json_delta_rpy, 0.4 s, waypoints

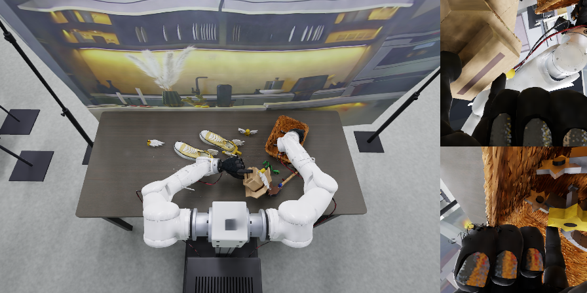R 572 -420 54, 4 7 -100, -75 67 1, 56, tips -19 -120 208, -10 -188 202, 2 -128 109, 15 -127 98, 24 -125 89. L 320 -122 159, -39 -72 -57, 30 -68 67, 40, tips -22 133 195, -12 179 190, -18 123 105, -6 123 92, 0 126 80. Camera -151 42 1347, 47 -2 -88, 0 -100 2

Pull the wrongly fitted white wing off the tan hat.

{"right": {"position": {"x": -11.5, "y": 5.9, "z": 93.6}, "rotation": {"roll": 2.1, "pitch": 0.0, "yaw": 2.2}, "grip": 0.64, "thumb": {"thumb_x": 0.3, "thumb_y": -0.2, "thumb_z": 0.0}, "index": {"index_x": 0.4, "index_y": 0.4, "index_z": -0.1}, "little": {"little_x": 0.0, "little_y": 0.0, "little_z": -0.1}}, "left": {"position": {"x": -0.1, "y": -0.1, "z": 0.1}, "grip": 0.00, "thumb": {"thumb_x": -0.3, "thumb_y": 0.3, "thumb_z": -0.1}, "index": {"index_x": -0.4, "index_y": 0.6, "index_z": 0.2}, "little": {"little_x": 0.0, "little_y": 0.0, "little_z": -0.1}}}
